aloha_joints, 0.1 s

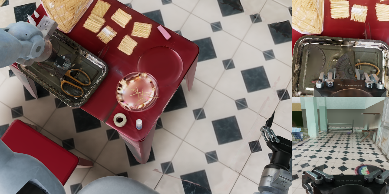R joints -73 82 33 116 6 -25 -6, 547 -221 158, 96 11 -24, 12 -99 2, 103. L joints 87 28 -10 -102 -117 25 -1, 362 501 57, 21 -2 -98, -2 -100 1, 51. Camera 122 26 1210, 23 14 -96, 52 -85 0
[1.525, 0.491, -0.168, -1.786, -2.046, 0.435, -0.023, 0.49, -1.279, 1.429, 0.571, 2.026, 0.110, -0.430, -0.106, 1.00]

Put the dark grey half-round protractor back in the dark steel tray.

[1.570, 0.484, -0.175, -1.665, -1.973, 0.450, 0.096, 0.37, -1.279, 1.429, 0.571, 2.026, 0.110, -0.430, -0.106, 1.00]
